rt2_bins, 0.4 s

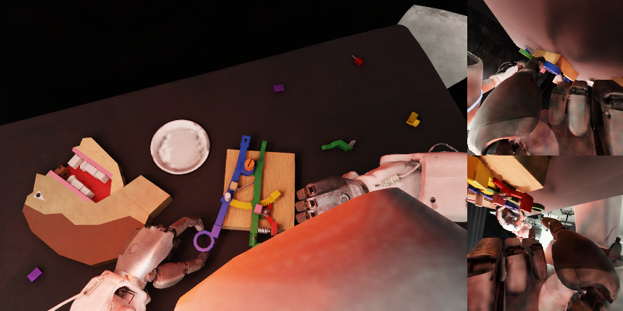R 251 -71 100, 1 74 -67, -37 -62 -69, 25, tips -52 -75 196, -48 -108 197, -28 -77 96, -8 -81 89, 9 -88 81. L 312 84 49, -6 -73 -68, 98 -15 8, 38, tips -56 69 196, -54 119 197, -29 79 95, -10 81 92, 9 87 82. Camera 186 62 801, 34 -14 -93, -37 -93 0

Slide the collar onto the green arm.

0 140 98 140 128 128 128 180 128 128 128 128 128 128 128 128 128 128 128 128 128 128 128 132 127 129 128 128 112 255 128 128 128 128 128 128 128 128 128 128 128 128 128 128 128
